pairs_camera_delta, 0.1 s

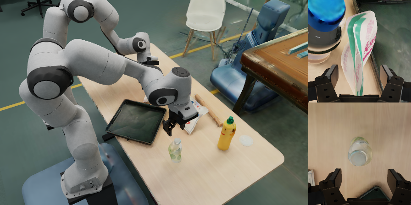R 99 125 1148, 0 73 69, -84 37 -39, 62. L -47 -97 1584, 8 99 13, -57 15 -81, 56. Camera 1121, 0 -72 -69

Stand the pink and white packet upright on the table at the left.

R: position x=+0 y=+0 z=+0 grip=+1 | L: position x=+5 y=+5 z=+1 rotation rx=-0.5 ry=+0.2 rz=+0.0 grip=-1
